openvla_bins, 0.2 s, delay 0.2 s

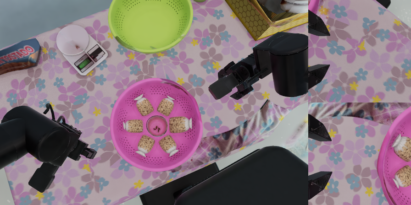R 268 -58 822, 0 18 98, -54 -83 15, 65. L -247 158 787, -4 24 97, -87 -48 9, 61. Camera 951, 0 -18 -98

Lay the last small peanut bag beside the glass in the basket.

128 128 128 128 128 128 162 127 128 128 129 129 122 150
